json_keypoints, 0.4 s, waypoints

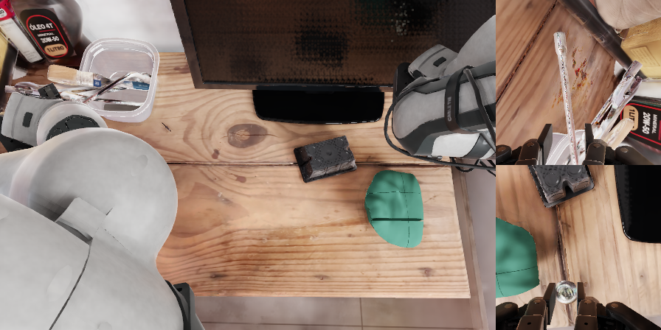R 460 -386 115, -1 -1 -100, 99 -13 0, 24. L 486 291 155, 46 43 -78, 68 39 62, 36. Camera 153 -60 884, 31 1 -95, 1 -100 0
{"right": {"points": [460.9, -384.9, 235.1, 438.3, -382.6, 115.2, 482.2, -388.5, 115.0]}, "left": {"points": [430.9, 238.9, 247.7, 504.8, 301.6, 171.8, 466.9, 280.1, 137.4]}}

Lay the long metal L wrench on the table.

{"right": {"points": [461.0, -384.7, 235.1, 450.4, -384.1, 115.2, 470.2, -386.8, 115.1]}, "left": {"points": [460.8, 268.0, 187.5, 525.3, 342.4, 113.6, 492.6, 315.0, 78.2]}}
